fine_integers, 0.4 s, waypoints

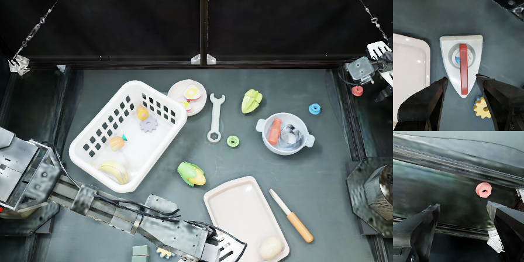R 279 -460 96, 1 0 -100, 96 27 1, 61. L -179 -6 81, -15 -11 -98, -53 85 -2, 36. Camera -222 7 851, 44 1 -90, 1 -100 -1
27922,-46042,9639,18911,25038,76,6140,-17893,-584,8095,8071,-28523,989,3637

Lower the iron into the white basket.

27932,-46066,9638,18916,25043,65,6140,-17881,-193,6224,8150,-28688,556,3590
